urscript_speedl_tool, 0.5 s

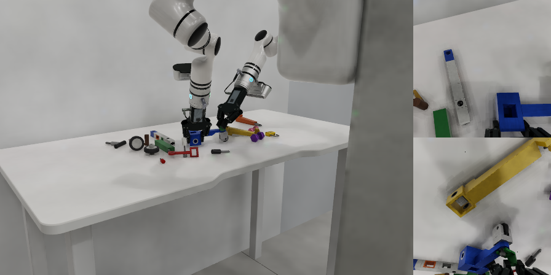R 49 255 1129, -46 75 -47, 70 -2 -72, 12. L -34 292 1104, -8 88 46, 97 -4 25, 36. Camera 318, 0 26 97, 100 0 0

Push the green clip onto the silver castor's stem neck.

speedl(in_tool([0.006, -0.008, -0.004, 0.00, 0.00, 0.00]), a=5) # right
rq_move(255) # right
speedl(in_tool([0.000, -0.001, 0.000, 0.00, 0.00, 0.00]), a=5) # left
rq_move(255) # left
